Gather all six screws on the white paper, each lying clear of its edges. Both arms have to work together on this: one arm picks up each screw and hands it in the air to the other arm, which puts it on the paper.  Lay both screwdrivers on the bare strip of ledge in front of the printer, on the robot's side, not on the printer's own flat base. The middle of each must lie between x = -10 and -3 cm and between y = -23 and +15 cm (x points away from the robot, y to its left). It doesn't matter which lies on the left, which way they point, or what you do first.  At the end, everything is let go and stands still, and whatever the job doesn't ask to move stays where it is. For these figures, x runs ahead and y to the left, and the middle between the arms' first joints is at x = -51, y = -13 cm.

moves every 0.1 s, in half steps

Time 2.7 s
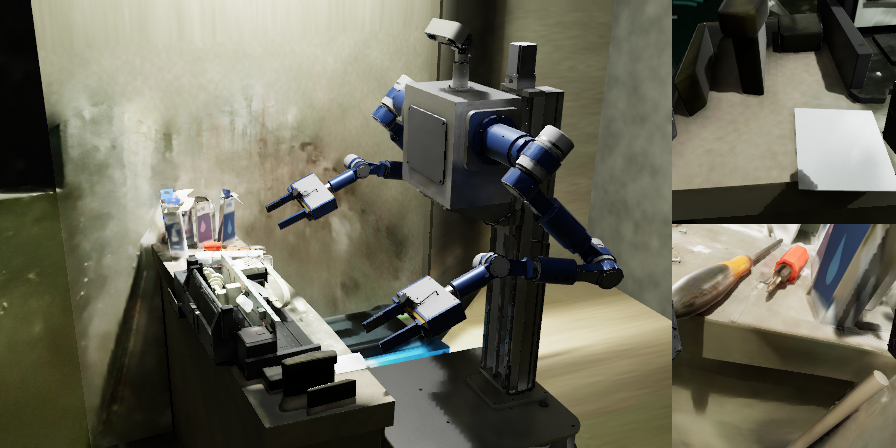C520 R451691778414538466454473585086e576673843 L519692594413538468467503594086e654674642

R495502492499502491489
R491504484499506480489 L499496502
R484504475498510471476 L499496502
R479506469497514463480
R475504465496516458481
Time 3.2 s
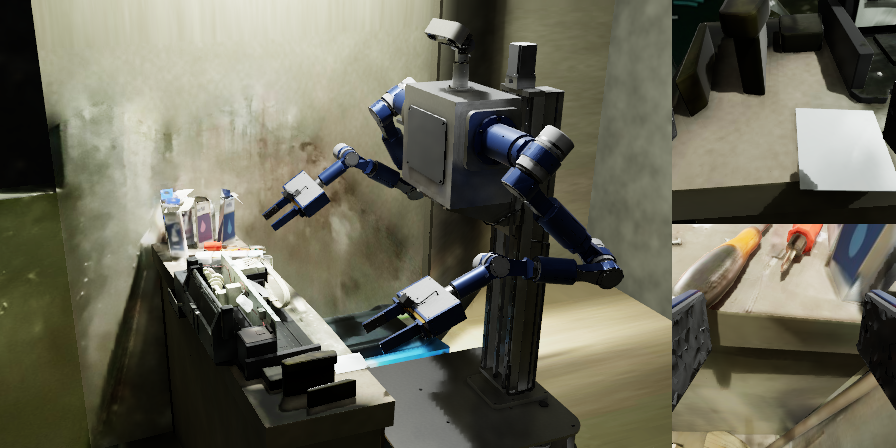C520 R448694773424558472456484588057e559683827 L519692594413538468467503594086e654674642

R470502461498518454486
R467504456499522451494e329512335
R463502450499526446500e329476339
R462504446500530442500
R462502446504532444500
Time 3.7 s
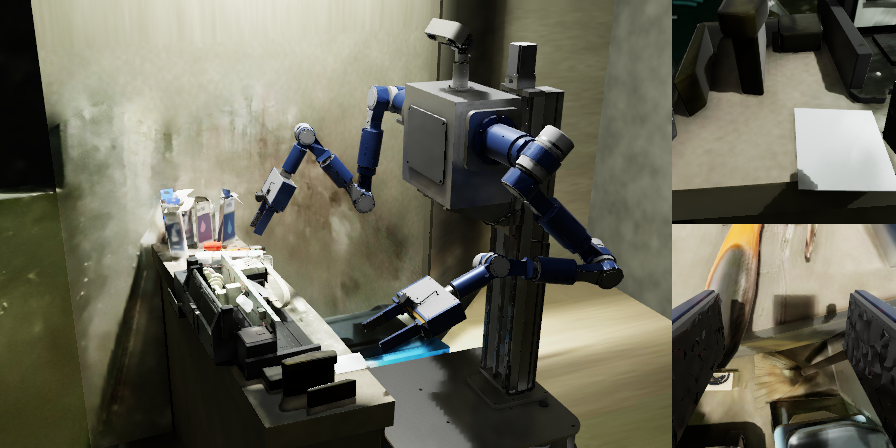C520 R438697763456589489476500597048e518681791 L519692594413538468467503594086e654674642

R470502448506530449500
R475502452507526452500
R485502467506518466500
R491498478505512481500
R499500487502506490500
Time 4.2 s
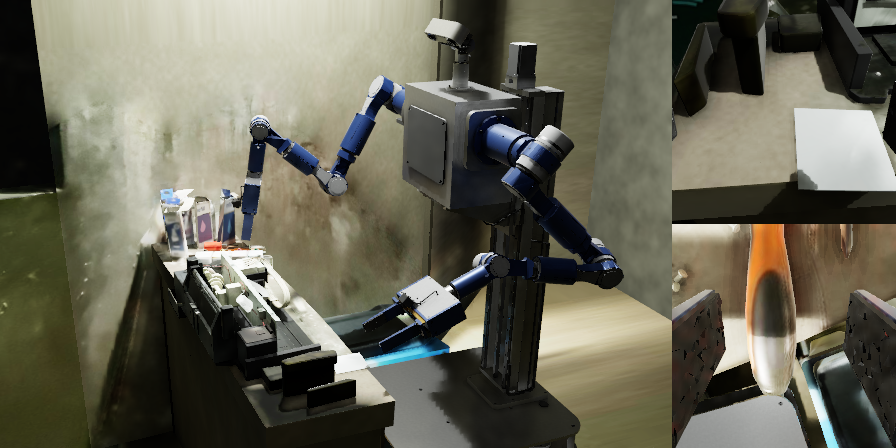C520 R433697756484599500496499600048e498664775 L519692594413538468467503594086e654674642

R501500492
R502502494
R503502492
R505502493
R504502495
hold
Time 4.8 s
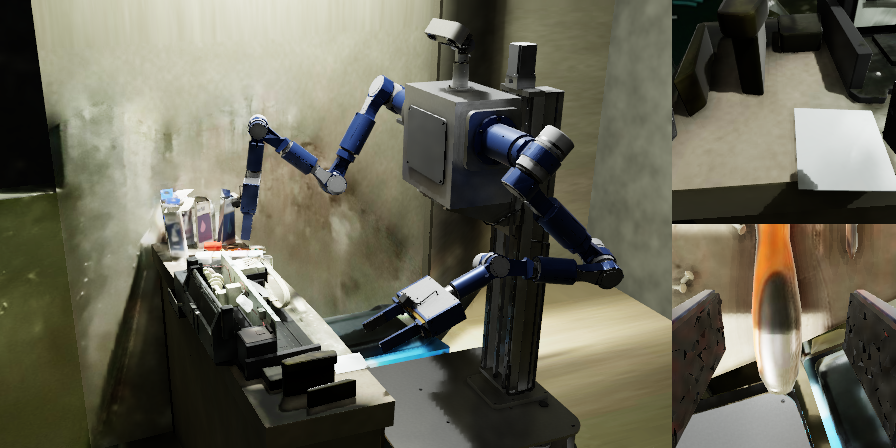C520 R433697755485599500496499600048e498663775 L519692594413538468467503594086e654674642

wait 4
R503508497500496500500
R506518496
R506532496500494500500
R506542496500492500500
R501544496
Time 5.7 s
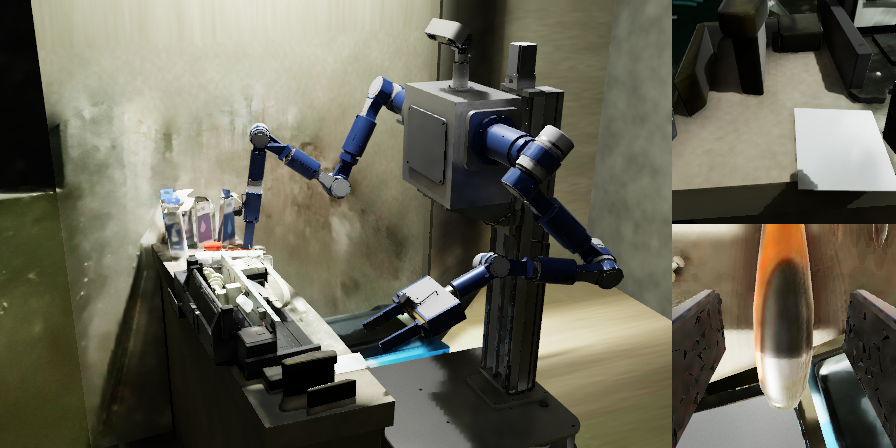C520 R435704754485599499492500600048e501666775 L519692594413538468467503594086e654674642

R496542499
R496528499
R500518500
R500508500
hold
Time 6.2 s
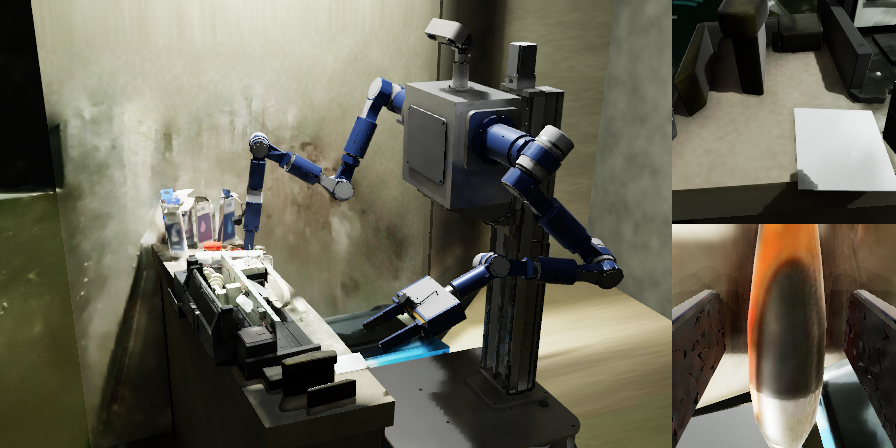C520 R434710754486599499491499600048e503668776 L519692594413538468467503594086e654674642

hold
hold
R500500500500500500492
R500500500500500500492
R500500500500500500484
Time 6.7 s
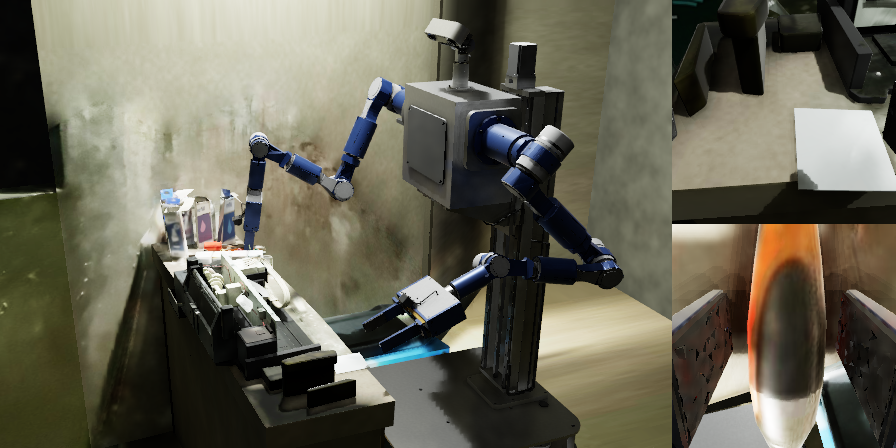C520 R434710754486599499491499600038e503668776 L519692594413538468467503594086e654674642

R500500500500500500484
R500500500500500500484
R500500500500500500484
R500500500500500500484
R500500500500500500492
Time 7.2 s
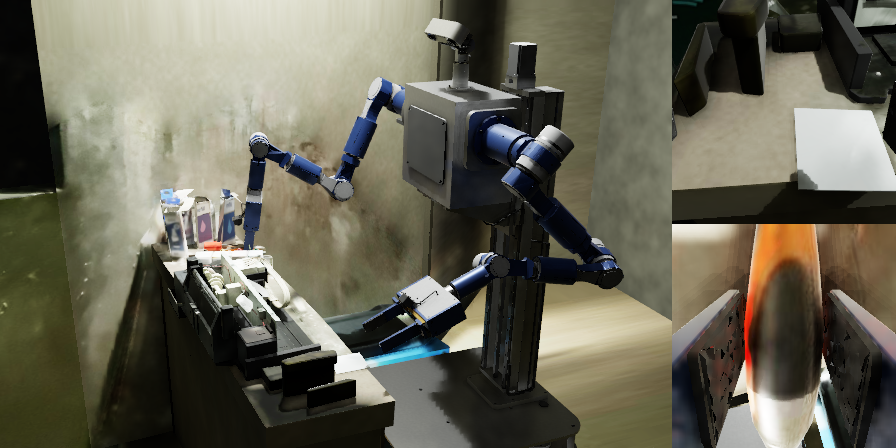C520 R434710754486599499491499600030e503668776 L519692594413538468467503594086e654674642

R500500500500500500492
R500494500500500500492
R500490500
R519472494500492500490
R536456488502484501490
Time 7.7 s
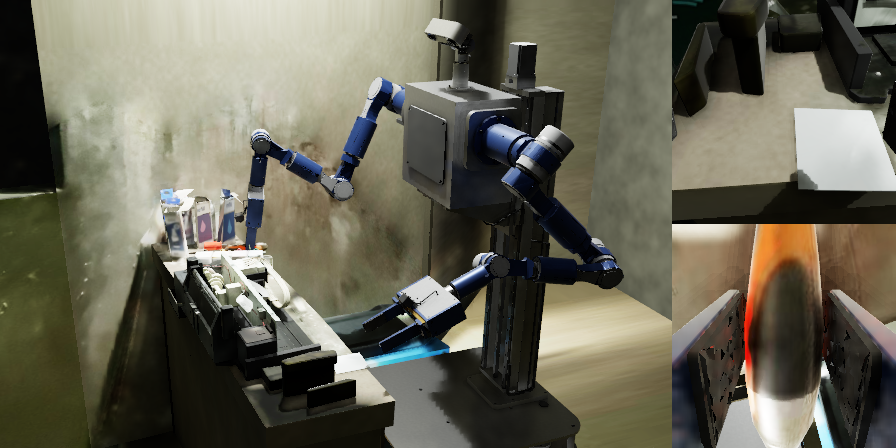C520 R437706753486599499488499599030e503668776 L519692594413538468467503594086e654674642

R561440480502476501490
R580432474502470501490
R583432465504462501490
R580434457504458501490
R567444435501446503490
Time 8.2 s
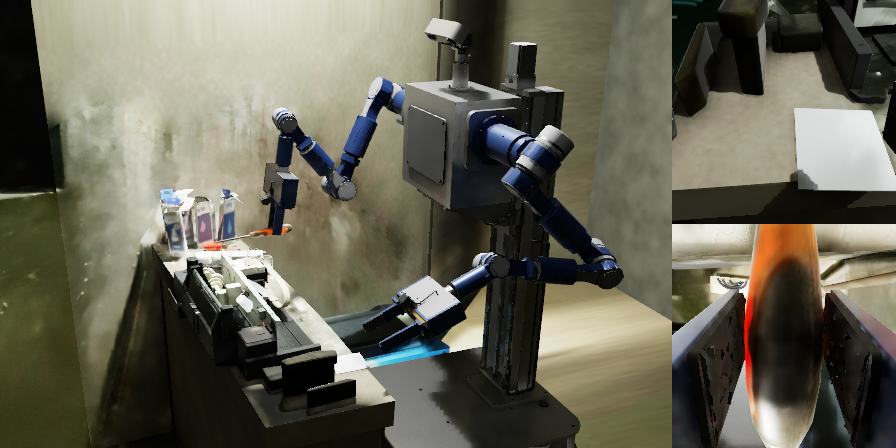C520 R457689744486599497456496590030e504666773 L519692594413538468467503594086e654674642

R556452416500436504490
R550458405500432504490
R547462402500428504490
R536478396500434506490
R529494391500440506490
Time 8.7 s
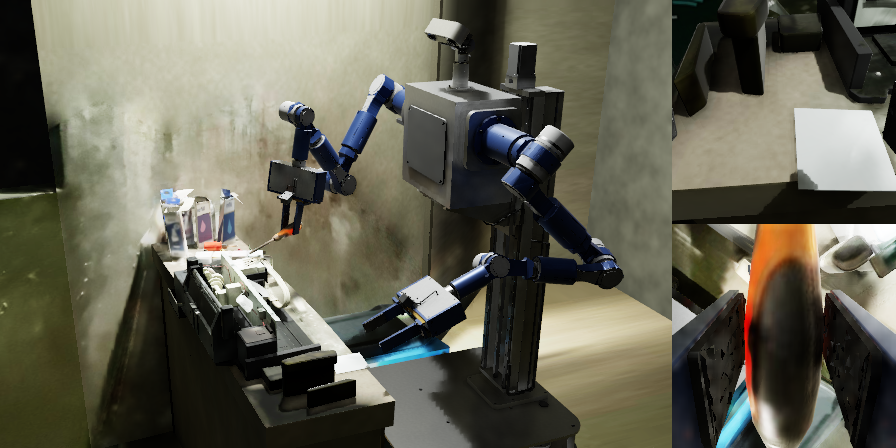C520 R468681718486598489412493547030e503659764 L519692594413538468467503594086e654674642

R524510387502444507490
R519518385502448507490
R515526384502448507490
R514528386502448507490
R513540396502450507490
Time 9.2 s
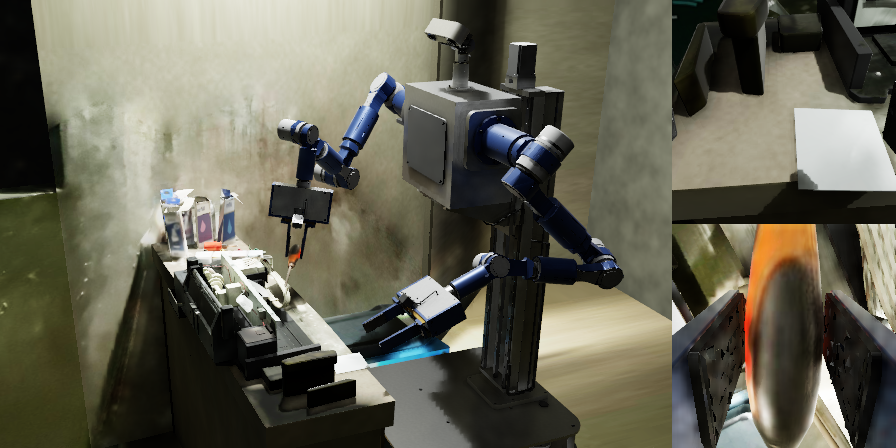C520 R472688688487598484401487500030e505652755 L519692594413538468467503594086e654674642

R510552403501448509490
R508562414501450509490
R508566420501452509490
R504562442502464507490
R504558461500476504490
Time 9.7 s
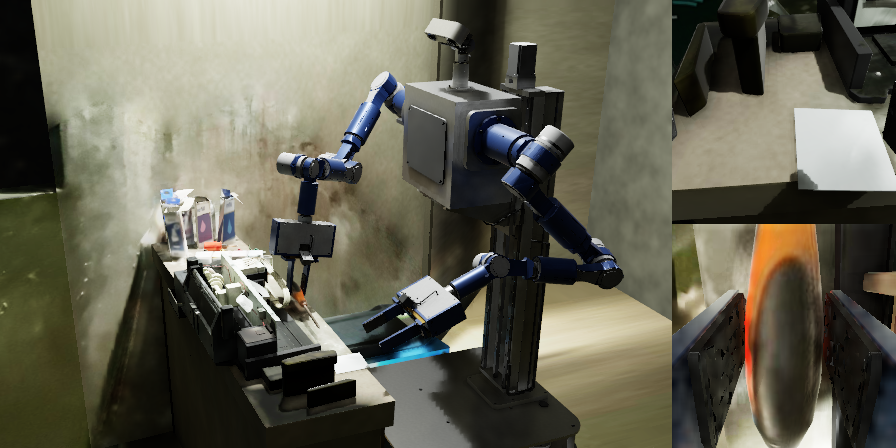C520 R474704668487597480410480461030e506646750 L519692594413538468467503594086e654674642

R502546482499488502490
R501534496
R500520500
R500510500
R500504500
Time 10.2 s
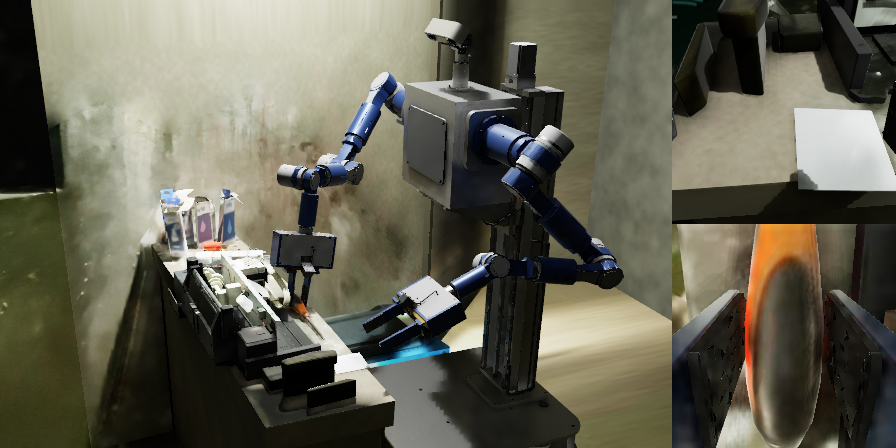C520 R474709666488597478411479458030e507647749 L519692594413538468467503594086e654674642

hold
hold
hold
R500502500502500501514
R500502500502500501512
hold
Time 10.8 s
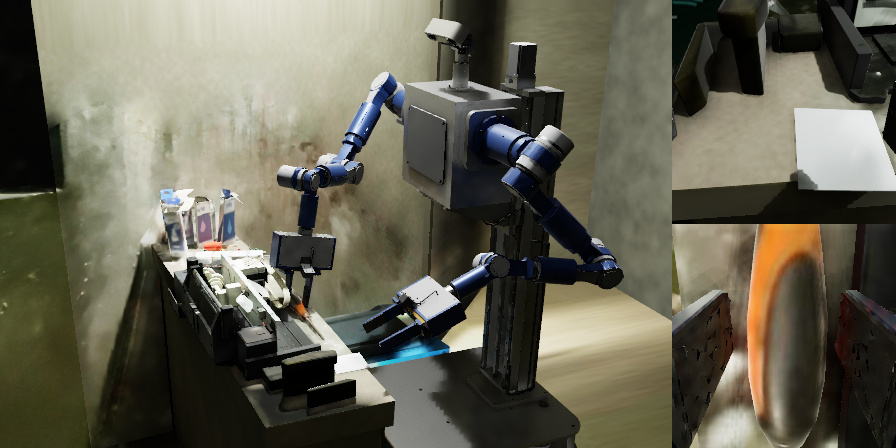C520 R474710666487597479411479458042e507646749 L519692594413538468467503594086e654674642

hold
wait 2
R501492503
R501484503
R500470513498504499500
R499458521499510497500
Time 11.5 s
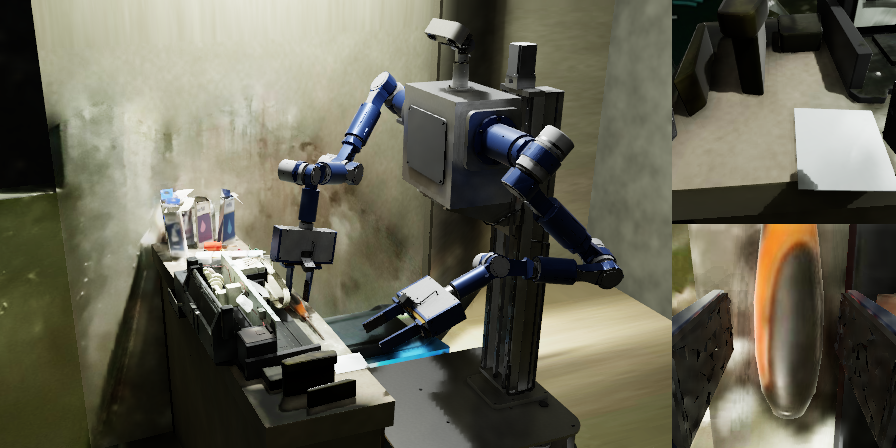C520 R474706668487597479411479460042e507648751 L519692594413538468467503594086e654674642

R485460548496534494492
R472466571493554491492
R464476591489562494485
R461478601489568502487
R462482610490568511494
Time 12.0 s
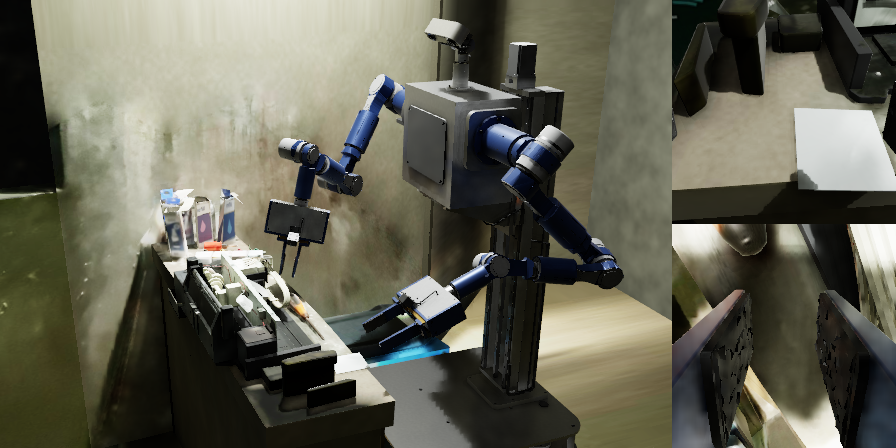C520 R466697689478595479403480513025e508660761 L519692594413538468467503594086e654674642

R464482608489564517500
R466484609484562520500
R464482608481562523500
R464486610479560522500
R464484608476556523500
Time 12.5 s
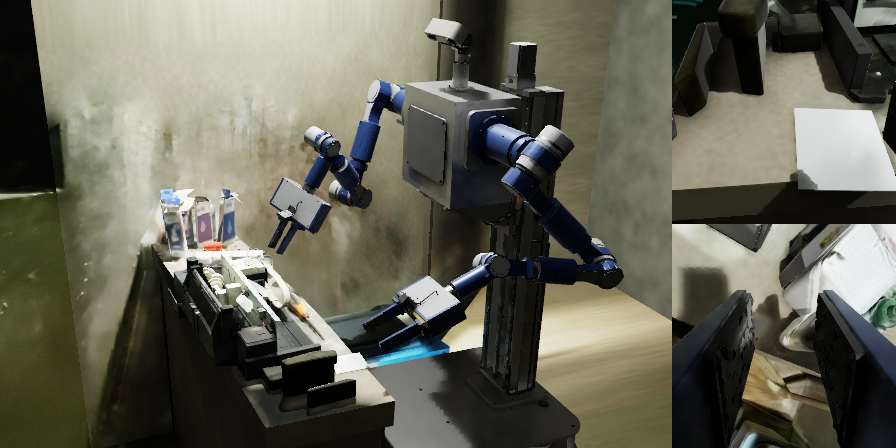C520 R457692718449585484431471567024e516675778 L519692594413538468467503594086e654674642

R461496607475552523500
R454504607473548522500
R451514605472542519500
R447518602472540519500
R447522598474536518500
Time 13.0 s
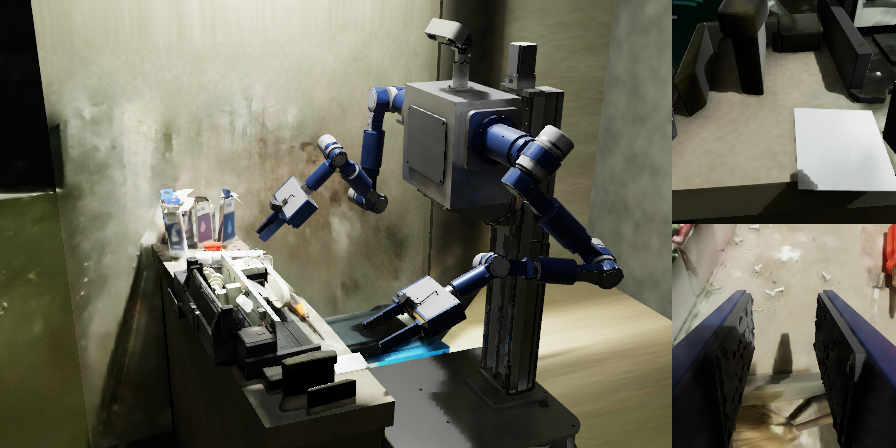C520 R444693745428569489470484594024e529685799 L519692594413538468467503594086e654674642

R444524594477532517500
R444526584477524515500
R444528575481520512500
R460522556488514508500e525502537
R474514535492508505500
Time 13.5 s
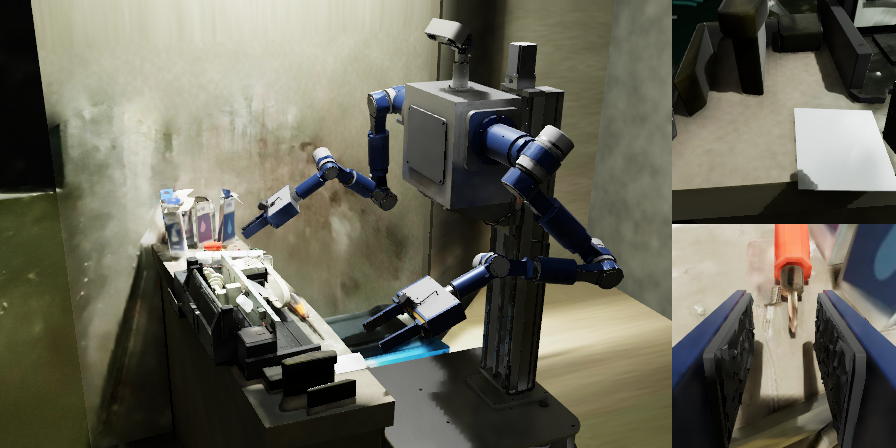C520 R431699764419559493490498599024e537687814 L519692594413538468467503594086e654674642

R488506515495504502500
R496502505
hold
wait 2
R496508500
R490514498500498500500
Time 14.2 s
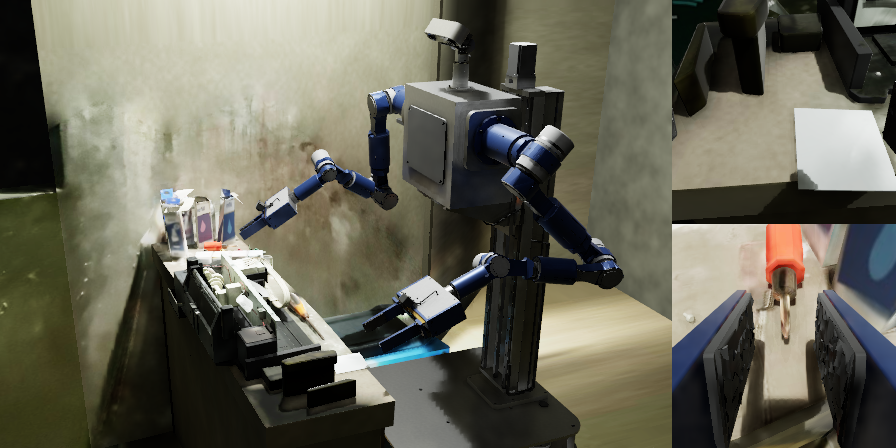C520 R429700765419558493491499600024e538687815 L519692594413538468467503594086e654674642

R481524499
R473530499501498498500
R469528497
R467524496
R477516498
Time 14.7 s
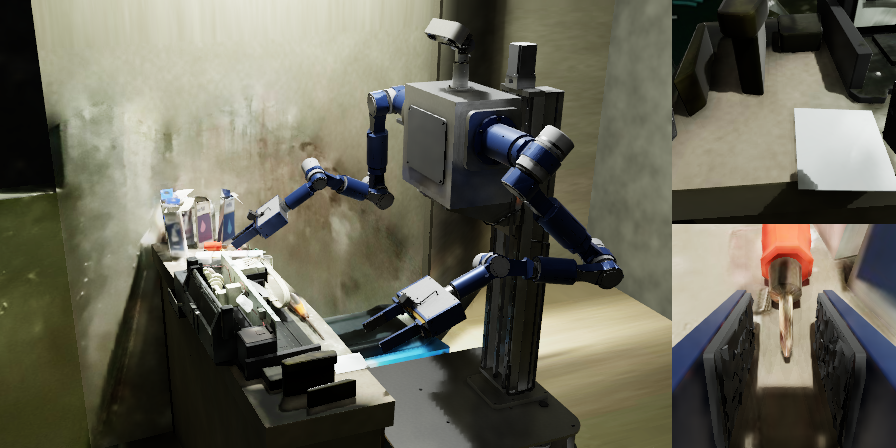C520 R423708764420559492489499599024e535686816 L519692594413538468467503594086e654674642

R485508499
R494504500
hold
hold
hold
R500500500498500499493
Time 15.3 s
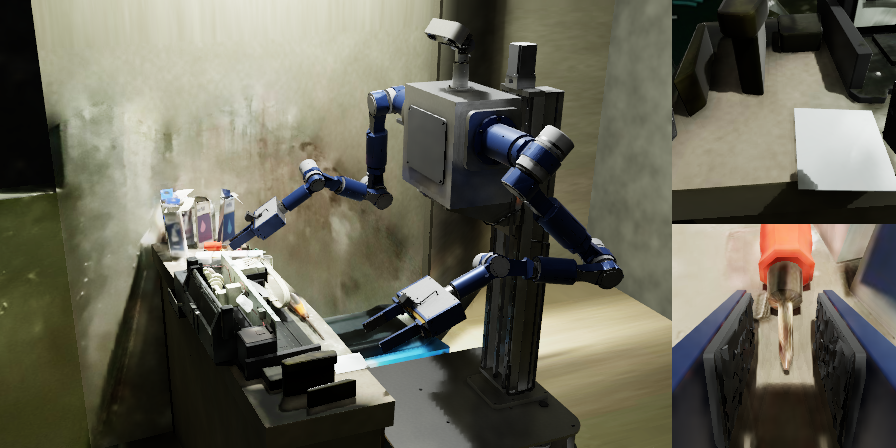C520 R421708764420559492489499599022e534686816 L519692594413538468467503594086e654674642

R500500500500500500493
R500500500500500500488
R500500500500500500489
R500500500500500500493
R500500500500500500494
